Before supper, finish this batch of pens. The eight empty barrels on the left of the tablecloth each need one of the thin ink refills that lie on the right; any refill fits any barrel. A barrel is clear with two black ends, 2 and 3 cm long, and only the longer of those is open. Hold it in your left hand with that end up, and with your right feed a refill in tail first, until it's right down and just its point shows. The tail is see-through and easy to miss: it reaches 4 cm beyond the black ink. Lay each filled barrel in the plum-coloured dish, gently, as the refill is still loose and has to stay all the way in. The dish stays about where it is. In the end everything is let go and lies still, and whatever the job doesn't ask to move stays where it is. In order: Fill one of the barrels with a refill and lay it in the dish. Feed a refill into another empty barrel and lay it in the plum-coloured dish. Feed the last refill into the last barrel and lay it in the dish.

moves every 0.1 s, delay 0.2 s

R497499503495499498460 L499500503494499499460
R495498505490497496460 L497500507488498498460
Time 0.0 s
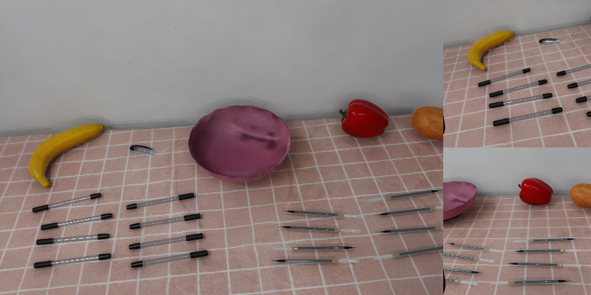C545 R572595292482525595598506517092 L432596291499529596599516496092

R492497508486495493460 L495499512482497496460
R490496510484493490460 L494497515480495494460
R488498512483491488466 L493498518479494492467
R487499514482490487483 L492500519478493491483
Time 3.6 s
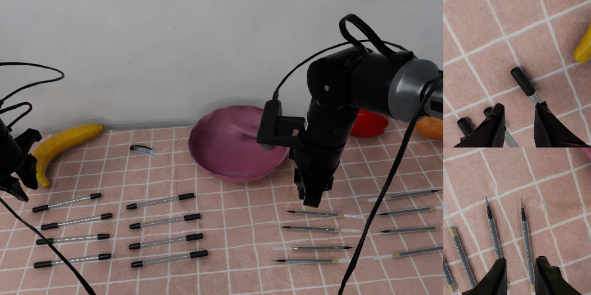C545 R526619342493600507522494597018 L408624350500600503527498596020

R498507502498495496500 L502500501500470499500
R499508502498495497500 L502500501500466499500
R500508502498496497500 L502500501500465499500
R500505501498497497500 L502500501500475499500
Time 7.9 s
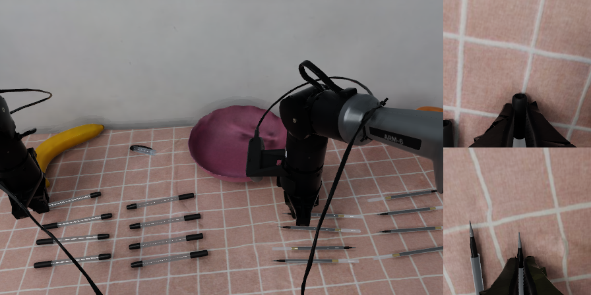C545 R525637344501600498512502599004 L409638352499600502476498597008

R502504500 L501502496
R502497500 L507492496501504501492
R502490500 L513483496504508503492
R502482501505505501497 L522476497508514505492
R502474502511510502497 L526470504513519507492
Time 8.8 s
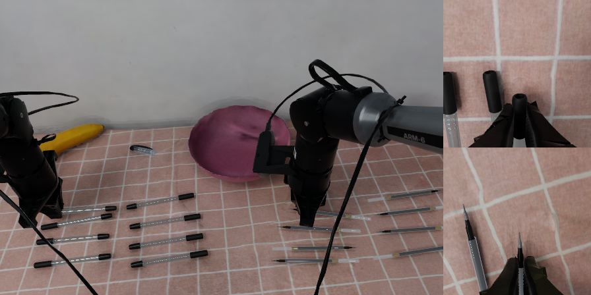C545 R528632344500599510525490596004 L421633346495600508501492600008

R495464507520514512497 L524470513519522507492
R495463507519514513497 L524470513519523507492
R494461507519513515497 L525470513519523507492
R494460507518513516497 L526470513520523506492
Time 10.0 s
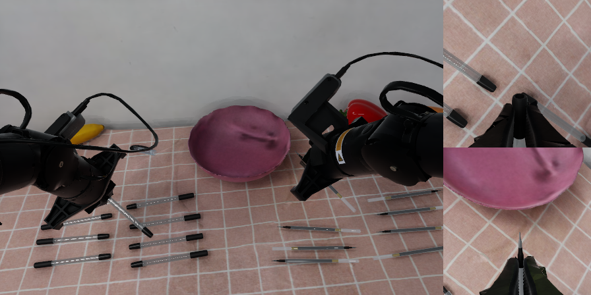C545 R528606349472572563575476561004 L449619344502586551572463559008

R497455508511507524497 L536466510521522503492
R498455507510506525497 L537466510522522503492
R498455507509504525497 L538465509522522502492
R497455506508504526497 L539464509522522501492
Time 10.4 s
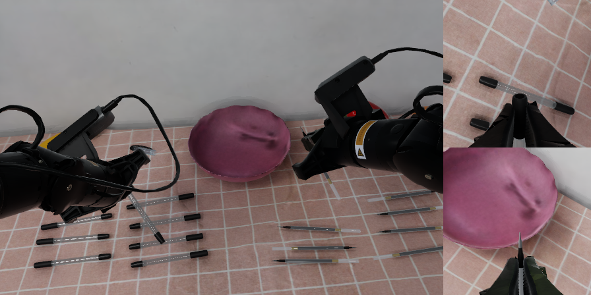C545 R528598352463559571584489553004 L457616344510579560585461536008

R496456505507502527497 L540464508522522500492
R496456505507501526497 L540464507522523500492
R497456505506499526497 L541464506523523500492
R497456504505498526497 L541464506523522500492
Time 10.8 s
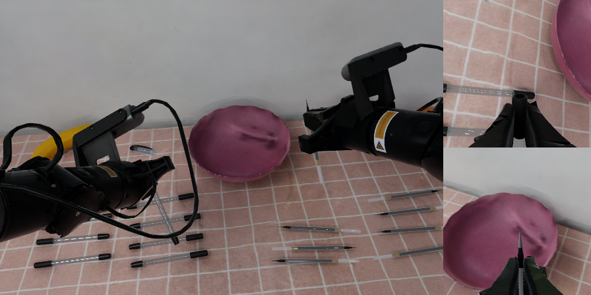C545 R528589354452543577587510549004 L468612344523569568591460509008

R496457503504497526497 L542463505523522500492
R496458503503495526497 L541463505523521499492
R496458503502494525497 L540465504523521499492
R495459504501492525497 L540468503523521499492
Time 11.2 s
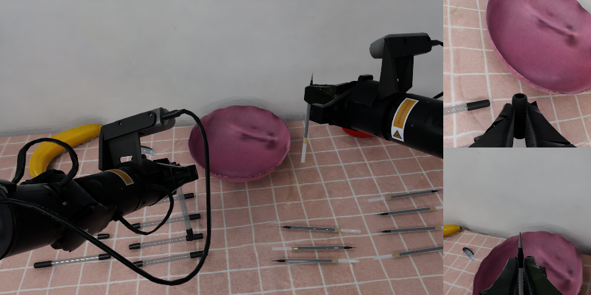C545 R528578357440523576578537551004 L481606344540555573591464477008

R493457505501490524497 L539471503523521499492
R492456505501489523497 L538472502523520499492
R489459504501487521497 L537471502524520498492
R486464504501487518497 L534471502523519498492
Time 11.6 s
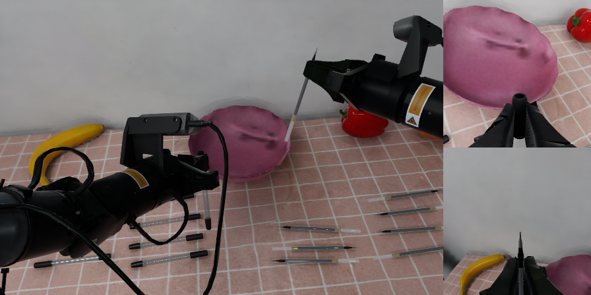C545 R527570359430509571563555555004 L490603344553544572585472455008

R488472502501491512497 L526473502518514497492
R490483497502495506497 L522473503517512496492
R492491495503498502497 L520472505517511496492
R492494494503499501497 L519472506517510495492
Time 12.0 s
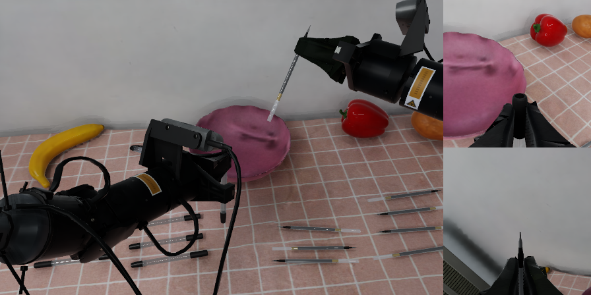C545 R524565360422499563547565559004 L497602343564535568576481438008

R492496493 L517472506516509495492
R494494495 L512473506513506495492
R494494495 L510474506511505495492
R494494495 L509474507510504495492
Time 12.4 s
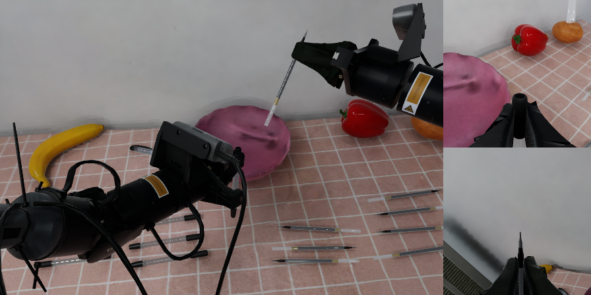C545 R523567359422499563547565560004 L501601343571528565570487429008

R493495495 L510474507510504495492
R493495495 L509475507510504495492
R494493496 L508475506509503495492
R495491497 L506476506508502495492
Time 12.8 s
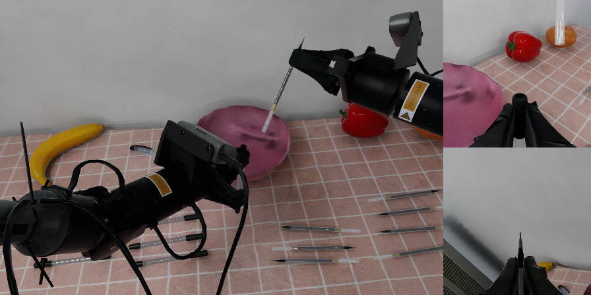C545 R522568357422498563547565560004 L503600344573525564567489427008

R496490498 L505476505507502496492
R496490499 L504476505507502495492
R498490499 L504476505507501495492
R499491499 L504477506507501495492
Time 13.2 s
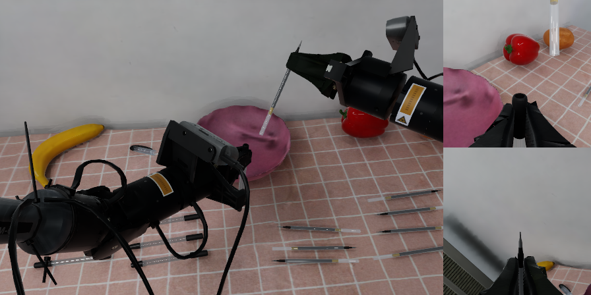C545 R521569357422498562547565560004 L504600344574524563567490426008

R500492500 L503481504505501496492
R500494500 L501486503503500498492
R500496501 L500492501
R500498501 L500495500
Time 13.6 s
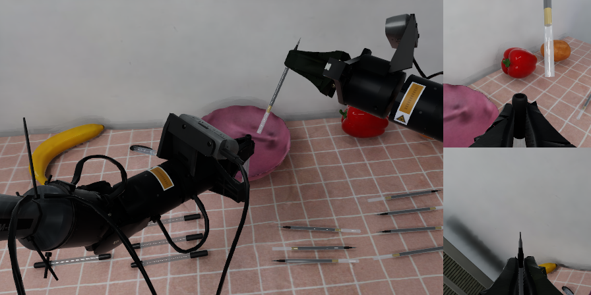C545 R521567357422497562546564561004 L505596345575519563566492425008

L500496500
L500498500
hold
hold
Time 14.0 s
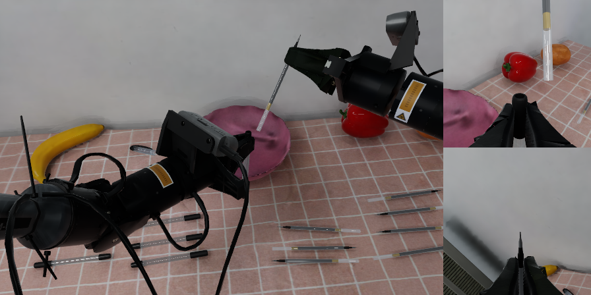C545 R521567357422496562546564562004 L505594345575518564566492425008

hold
hold
R502495506
R502490512
R500491514
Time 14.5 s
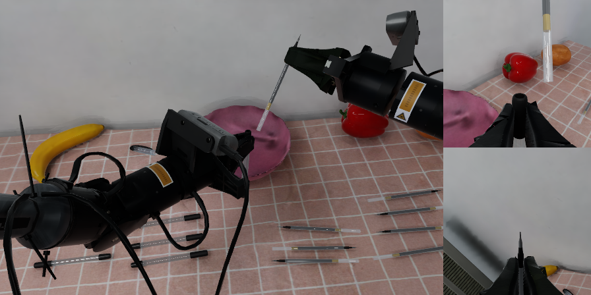C545 R521566357422496563546564562004 L505594346575518564566492425008

R498498513
R497509508
R496515504497500498497
R495516500498500498497
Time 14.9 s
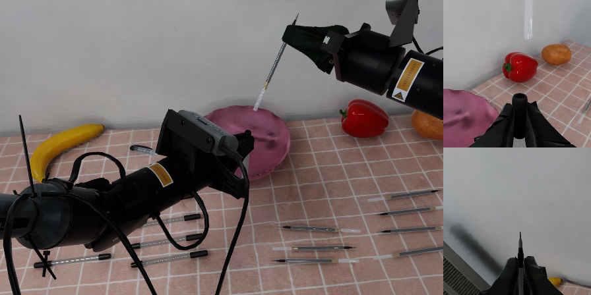C545 R520561361422494563546563563004 L505595346575518564566492425008

R495515499
R496515498
R496517497497500499497
R497518497497500500497
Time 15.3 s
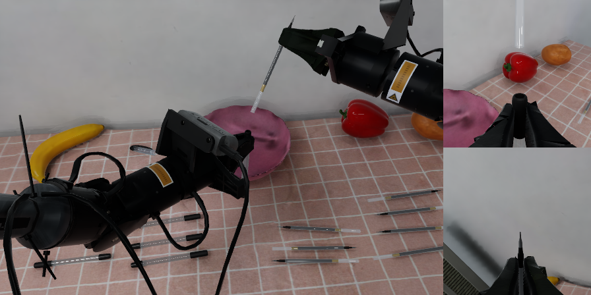C545 R519562361422494563547562563004 L505595346575518564566492425008

R498516498497500500497
R499513499
R499510499
R499510499
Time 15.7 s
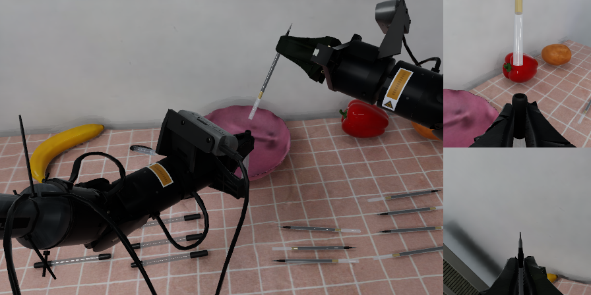C545 R518564360423495563547562562004 L505595346575518564566492425008

R499510499
R499510499
R499508499
R499504499
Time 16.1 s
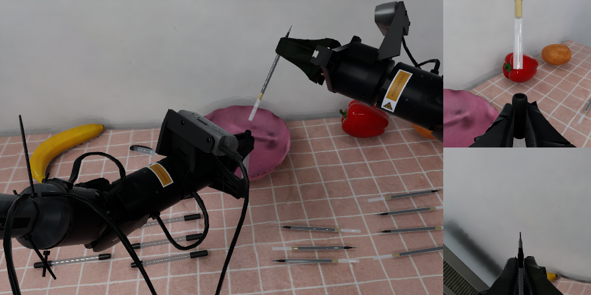C545 R518566360423496563547563562004 L505595346575518564566492425008

hold
hold
hold
hold
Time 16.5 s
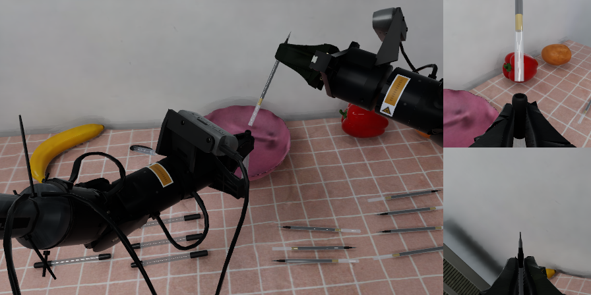C545 R518567360422497563547563561004 L505595346575518564566492425008

hold
R498503498
R497506496
R496506496
R498506497
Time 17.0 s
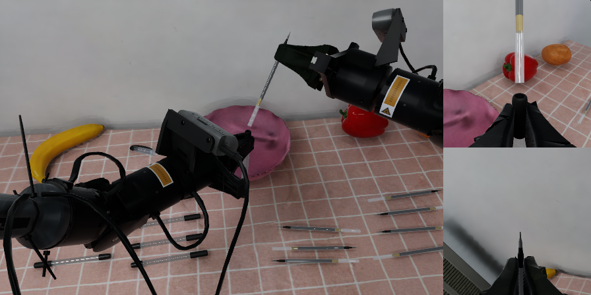C545 R517568359422497563547564561004 L505595346575518564566492425008

R499507498
R500506499
R500505500
R501505501
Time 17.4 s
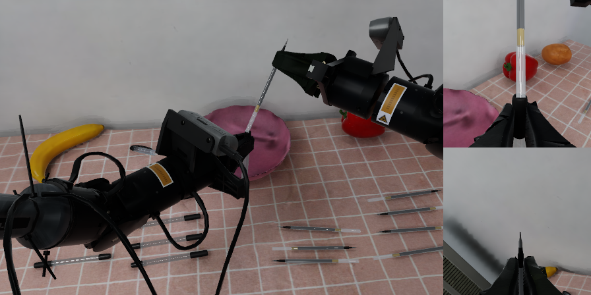C545 R517569359422496563546564562004 L505595346575518564566492425008

R502505502
R503505503
R502505502
R501505502
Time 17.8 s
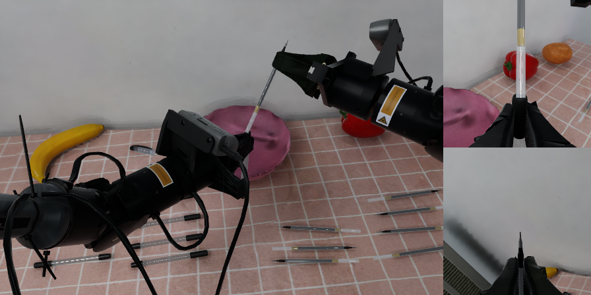C545 R517569359422495563546564562004 L504595346575519564566492425008

R501505502
R501505502
R501505502
R501504501
R501504501
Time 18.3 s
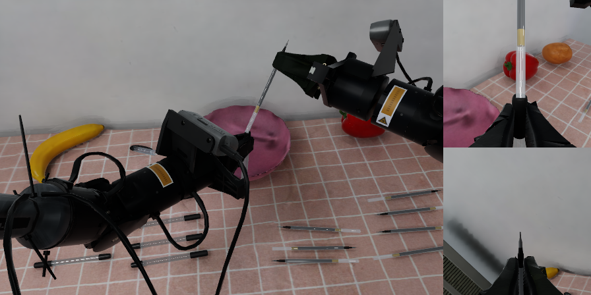C545 R517569359422495563545564562004 L504595346575519564566492425008

R501503501
hold
hold
hold
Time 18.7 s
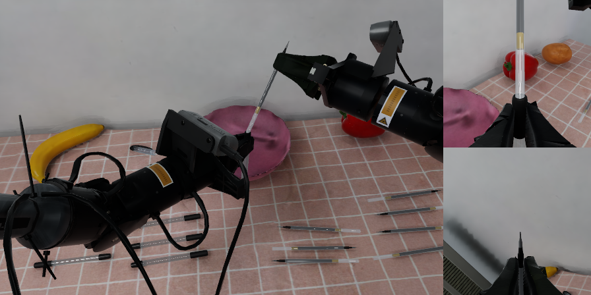C545 R517570359422495563546564562004 L505595346575519564566492425008

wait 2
R496498496504499495507 L500499500500500499507
R491495492509499490500
R487493489513498486500
R485493487516498483500
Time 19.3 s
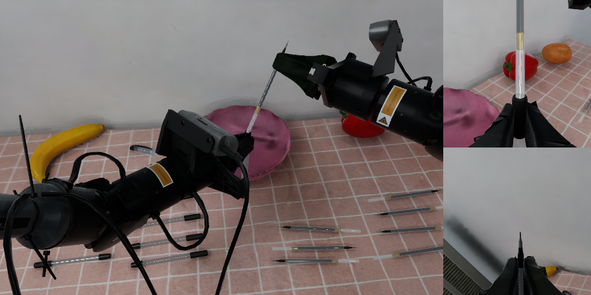C545 R517569358422496562547561564004 L505595346575518564566492425008

R483495486516498482500
R483497485516498481500
R483503485515499482500
R483509485514499484500
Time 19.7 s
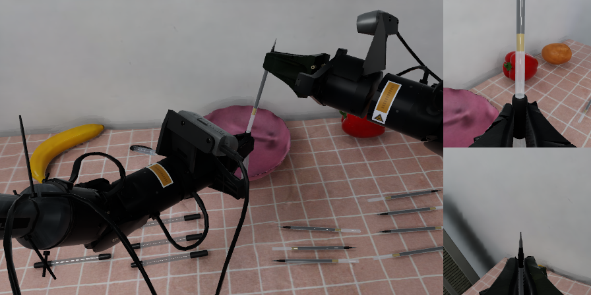C545 R512566354420500559555539574004 L505595345575518564566492425009

R487521487510499488500
R492530490505500493500
R496528493 L499503501
R498524494 L499503501
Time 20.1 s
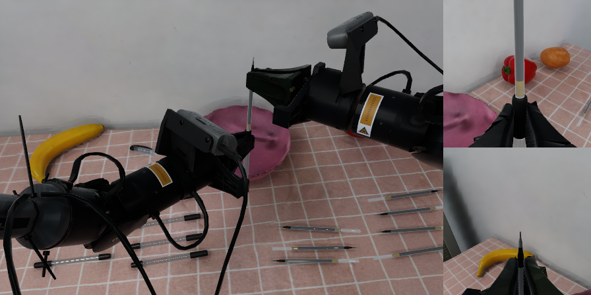C545 R507573349418507557557519580004 L505594345575516564565492425009

R499518496501501503500 L499503501
R499508498501501504500 L499503500
R499504498501501504500 L499503500
R500503498500501504500 L499502500
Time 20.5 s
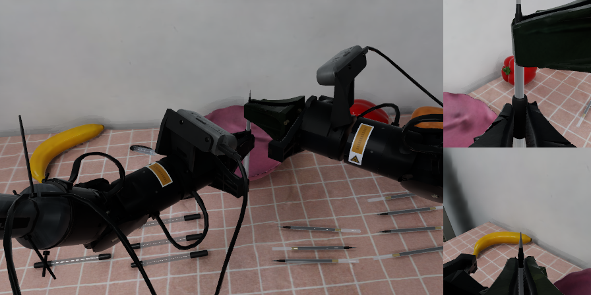C545 R506582348418508557557517580004 L505594346575517564566492425009

R500504498500501504500
R499503498500501504500
R499502498500501504500
R499501498500501504500
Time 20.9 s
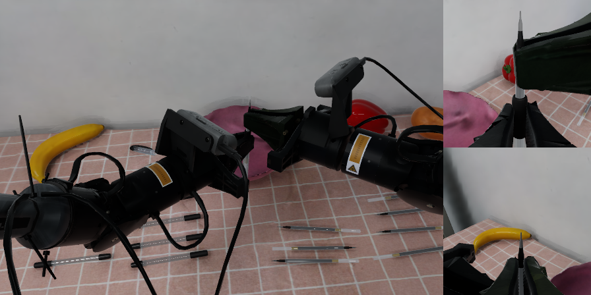C545 R506585347418509557558517580004 L505594346575517564566492425009

R499502497500501504500
R499500498500501504500
R500497498501501504500
R500494499501501504500
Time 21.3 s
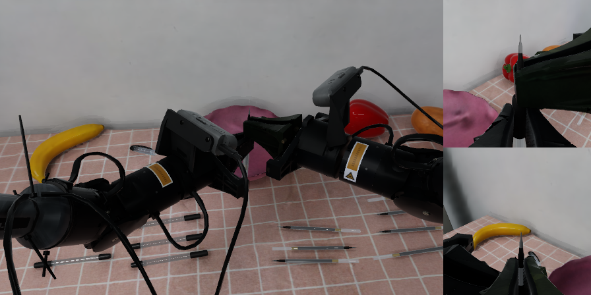C545 R506588347419509557558518580004 L505594346575518564566492425009

R500494499500501504500
R500494499500500504500
R500494499500500504500
R500495499500500504500
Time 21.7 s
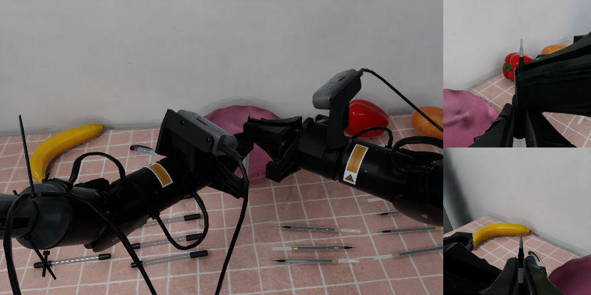C545 R506588347419508557558518580004 L505594346575518564566492425009

R500495499500500503500
R499496500
R499496500
R499497500
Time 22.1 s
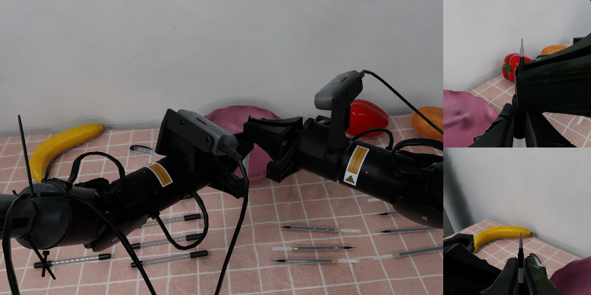C545 R506587346419507558558519579004 L505594345575518564566492425009

R500497500
R499497500
R499498500
R500498500
